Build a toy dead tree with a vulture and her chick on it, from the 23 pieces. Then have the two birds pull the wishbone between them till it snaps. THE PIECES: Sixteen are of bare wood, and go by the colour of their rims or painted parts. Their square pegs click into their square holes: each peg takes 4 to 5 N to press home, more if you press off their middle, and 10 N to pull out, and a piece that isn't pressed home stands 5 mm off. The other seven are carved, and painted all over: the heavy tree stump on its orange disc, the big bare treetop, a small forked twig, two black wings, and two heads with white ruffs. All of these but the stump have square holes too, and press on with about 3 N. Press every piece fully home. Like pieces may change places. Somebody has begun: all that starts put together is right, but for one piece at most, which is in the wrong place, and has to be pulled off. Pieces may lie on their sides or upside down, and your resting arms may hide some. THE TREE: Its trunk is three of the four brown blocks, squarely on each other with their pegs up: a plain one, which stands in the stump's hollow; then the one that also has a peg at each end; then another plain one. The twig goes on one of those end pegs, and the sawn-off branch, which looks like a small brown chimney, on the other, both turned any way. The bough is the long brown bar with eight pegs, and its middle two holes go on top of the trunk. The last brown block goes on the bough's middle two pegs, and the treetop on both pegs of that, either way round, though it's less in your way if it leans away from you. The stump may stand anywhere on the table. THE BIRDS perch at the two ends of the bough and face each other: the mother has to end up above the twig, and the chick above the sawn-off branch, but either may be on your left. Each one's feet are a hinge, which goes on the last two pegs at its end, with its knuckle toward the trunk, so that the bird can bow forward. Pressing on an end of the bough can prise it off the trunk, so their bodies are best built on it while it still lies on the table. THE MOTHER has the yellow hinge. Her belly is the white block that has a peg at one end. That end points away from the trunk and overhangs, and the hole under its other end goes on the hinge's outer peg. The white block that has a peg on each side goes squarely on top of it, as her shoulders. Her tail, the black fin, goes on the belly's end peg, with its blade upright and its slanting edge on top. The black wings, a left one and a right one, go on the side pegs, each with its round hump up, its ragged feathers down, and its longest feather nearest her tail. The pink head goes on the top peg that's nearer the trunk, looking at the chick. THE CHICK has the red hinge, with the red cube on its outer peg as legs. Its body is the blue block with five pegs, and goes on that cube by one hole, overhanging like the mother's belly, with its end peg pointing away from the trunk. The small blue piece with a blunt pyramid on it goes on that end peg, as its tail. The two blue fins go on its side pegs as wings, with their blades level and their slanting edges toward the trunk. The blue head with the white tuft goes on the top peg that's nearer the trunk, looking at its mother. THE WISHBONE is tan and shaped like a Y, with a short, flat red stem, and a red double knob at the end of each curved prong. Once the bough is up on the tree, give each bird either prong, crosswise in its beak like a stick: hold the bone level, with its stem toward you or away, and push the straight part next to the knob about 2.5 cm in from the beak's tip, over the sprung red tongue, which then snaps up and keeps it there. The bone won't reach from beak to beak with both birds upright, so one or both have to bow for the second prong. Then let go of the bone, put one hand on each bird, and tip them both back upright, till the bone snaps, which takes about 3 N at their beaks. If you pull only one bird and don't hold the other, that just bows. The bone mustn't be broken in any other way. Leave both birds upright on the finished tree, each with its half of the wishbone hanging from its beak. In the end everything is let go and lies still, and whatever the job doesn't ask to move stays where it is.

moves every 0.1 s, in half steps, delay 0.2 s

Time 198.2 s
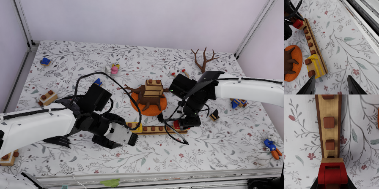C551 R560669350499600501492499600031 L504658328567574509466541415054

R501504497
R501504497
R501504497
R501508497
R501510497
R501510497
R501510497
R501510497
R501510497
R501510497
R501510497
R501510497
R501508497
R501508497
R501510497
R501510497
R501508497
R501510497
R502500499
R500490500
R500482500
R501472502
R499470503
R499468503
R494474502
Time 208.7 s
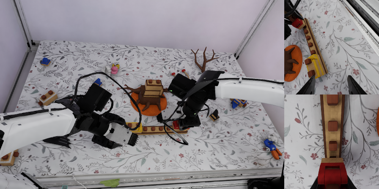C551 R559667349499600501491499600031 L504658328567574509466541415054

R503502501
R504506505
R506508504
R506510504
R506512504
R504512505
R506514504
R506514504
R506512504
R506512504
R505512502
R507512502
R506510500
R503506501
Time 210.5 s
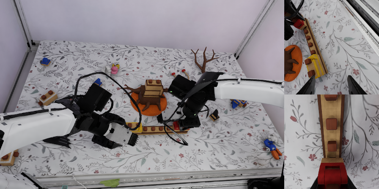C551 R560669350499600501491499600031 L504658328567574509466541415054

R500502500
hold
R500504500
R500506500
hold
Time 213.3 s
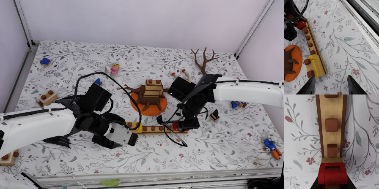C551 R560672350498600501491499600031 L504658328567574509466541415054

R497488497504498505490
R499496496503498503490
R499502496503498501490
R499504496499500498490
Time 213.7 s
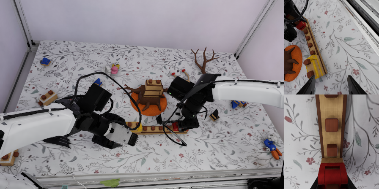C551 R560672350499600500491500600031 L504658328567574509466541415054

R501504496
R500502494
R499502496
R499502496
R499502496
R499502496
R499502496
R499502496
R499502496
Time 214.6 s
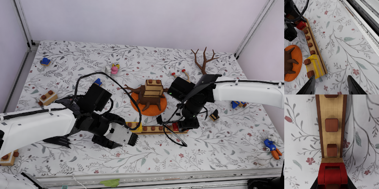C551 R560672350499600501491499600031 L504658328567574509466541415054

hold
R497502497
hold
hold
hold
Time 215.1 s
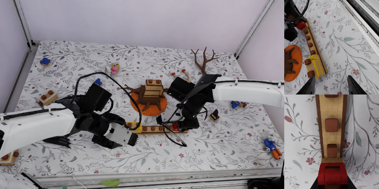C551 R560672350499600501491499600031 L504658328567574509466541415054

hold
R500502500500500500523
R501500504500500500523
R501500502500500500519
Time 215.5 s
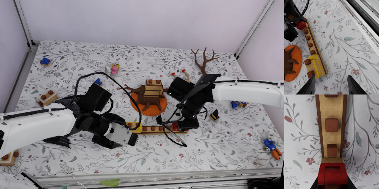C551 R560672350500600501491499600032 L504658328567574509466541415054

R500496506
R496482512
R493468515
R489438517
R486408520504500505500
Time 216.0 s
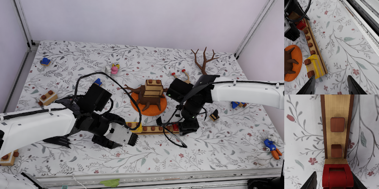C551 R560672349501600499490501600053 L504658328567574509466541415054

R492374520504502505500
R502354518
R526356535503508503500
R546362556503512501500
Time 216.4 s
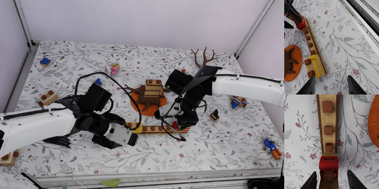C551 R556662351499600500490500600053 L504658328567574509466541415054

R563394573503516501500
R567422580502518499500
R565448572502514499500
R558462572502512499500
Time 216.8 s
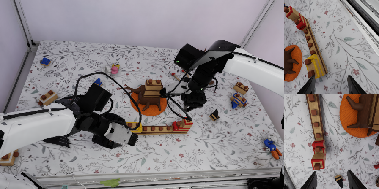C551 R558644361496600503499497600053 L504658328567574509466541415054

R557464575505510502500
R557464579508510504500
R561466580510510505500
R564470581510510505500
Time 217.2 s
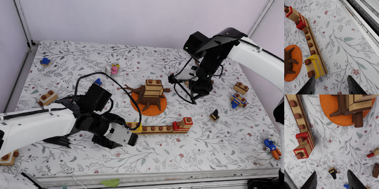C551 R566642372497600503509498600053 L504658328567574509466541415054

R563472579510510505500
R567476578510510503500
R571478576510512503500
R574480569510510503500
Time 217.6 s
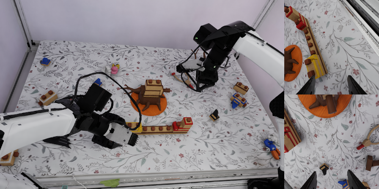C551 R574641384495600505518496598053 L504658328567574509466541415054

R579482565509510501500
R581482564511510500500
R579482565511510502500
R584486561511510500500
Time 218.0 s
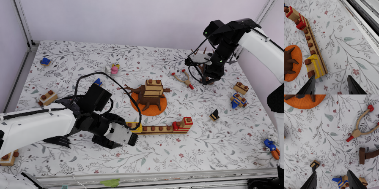C551 R585643394496600505526496596053 L504658328567574509466541415054

R588488559511510500500
R587488558511510500500
R588492555511510500500
R589494552510510498500
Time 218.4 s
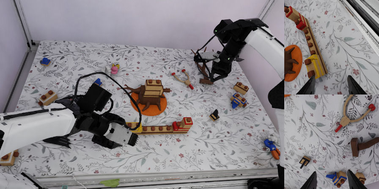C551 R597645402497600505534497594053 L504658328567574509466541415054

R590494548510510498500
R591498545510510498500
R594500542510510498500
R595500538509510497500
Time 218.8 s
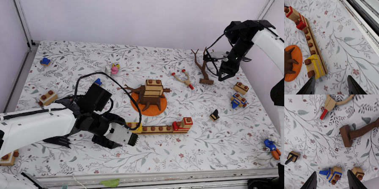C551 R609649407497600503542499591053 L504658328567574509466541415054

R596508531507510495500
R598518524502510495500
R599522519501510496500
R602522516501510496500
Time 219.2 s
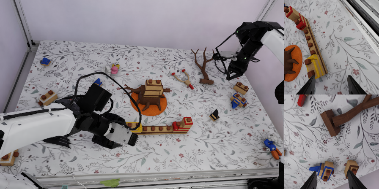C551 R622651412497600504550498587053 L504658328567574509466541415054

R604522511502510495500
R601522508502508495500
R573508507505504496500
R565500510507502495500
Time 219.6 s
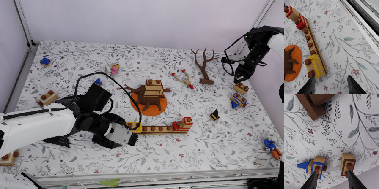C551 R636657413498600500557501582053 L504658328567574509466541415054

R558502507507502495500
R558508502502502495500
R562508501502502495500
R556500503504502494500
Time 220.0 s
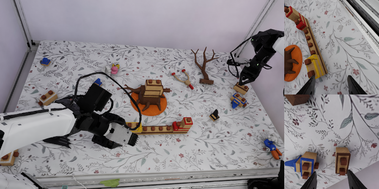C551 R643660413498600500561501580053 L504658328567574509466541415054

R544494503506500493500
R533496503504498494500
R529498502504496494500
R529500502507498495500
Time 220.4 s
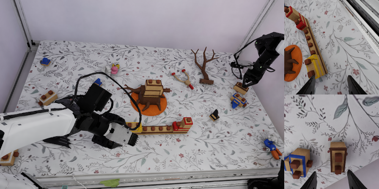C551 R649663413498600499563502578053 L504658328567574509466541415054

R533504503505498496500
R535502502505498496500
R532492507509498495500
R528490507509498495500
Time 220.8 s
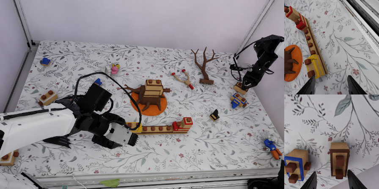C551 R650666412498600497563504577053 L504658328567574509466541415054

R523488504507498495500
R521482505507496495500
R521478505507496495500
R521480505507496495500
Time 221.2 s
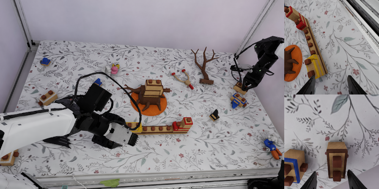C551 R651668413498600498564503577053 L504658328567574509466541415054

R521480505507498495500
R521480505507498495500
R516480503507498495500
R508480504505498496500
